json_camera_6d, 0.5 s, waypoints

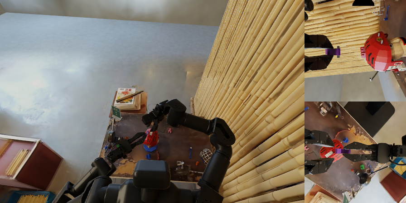R -13 182 1011, -27 63 73, -59 -71 39, 32. L -57 241 1038, 81 -46 36, -58 -70 42, 18. Camera 1261, 2 -66 -75
{"right": {"position": [-0.013, 0.182, 1.011], "rotation": [-0.761, 0.323, -0.562, -0.589, -0.706, 0.393], "gripper": 0.032}, "left": {"position": [-0.057, 0.241, 1.038], "rotation": [-0.058, 0.552, 0.832, -0.578, -0.698, 0.423], "gripper": 0.018}}

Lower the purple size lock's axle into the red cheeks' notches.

{"right": {"position": [-0.014, 0.183, 1.012], "rotation": [-0.761, 0.323, -0.562, -0.590, -0.706, 0.393], "gripper": 0.032}, "left": {"position": [-0.056, 0.233, 1.038], "rotation": [-0.061, 0.540, 0.839, -0.570, -0.709, 0.415], "gripper": 0.000}}
